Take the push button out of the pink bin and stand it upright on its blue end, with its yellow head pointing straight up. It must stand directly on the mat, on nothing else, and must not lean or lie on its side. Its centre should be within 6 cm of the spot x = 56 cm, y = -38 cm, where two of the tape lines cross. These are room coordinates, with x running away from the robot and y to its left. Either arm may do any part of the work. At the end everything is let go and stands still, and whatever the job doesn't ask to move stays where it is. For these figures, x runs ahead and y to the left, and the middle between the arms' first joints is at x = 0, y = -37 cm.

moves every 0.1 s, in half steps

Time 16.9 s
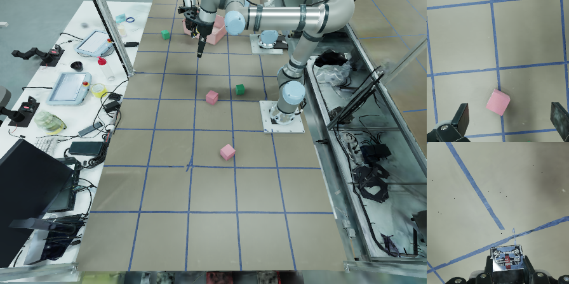C561 R469725601510592463553526581034 L486670477480598499507502600088

R489584246465520431490
R496564306475516446490
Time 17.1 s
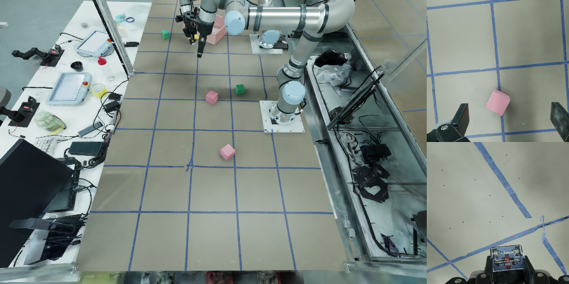C561 R467730587520587456559525577034 L486670477480598499507502600088

R509580258475520430490
R527590229478522418490
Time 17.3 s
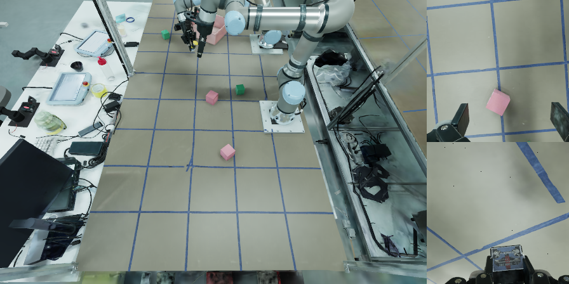C561 R467734574529582450565521573034 L486670477480598499507502600088

R526574277485518432490
R540578269489518426490
